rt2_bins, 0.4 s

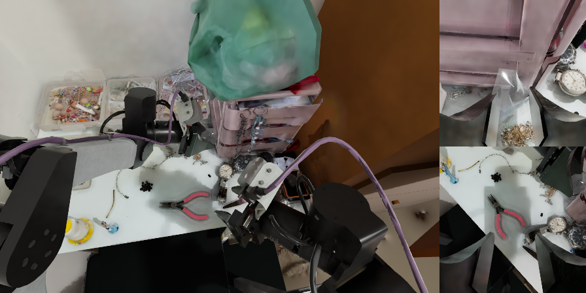R 218 -91 152, 65 67 -37, 72 -70 0, 52. L 418 -86 46, 5 -97 -23, -100 -6 3, 34. Camera 122 -27 564, 46 -14 -88, -16 -98 8

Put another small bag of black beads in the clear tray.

0 128 128 128 128 128 128 102 129 129 129 128 128 130 226
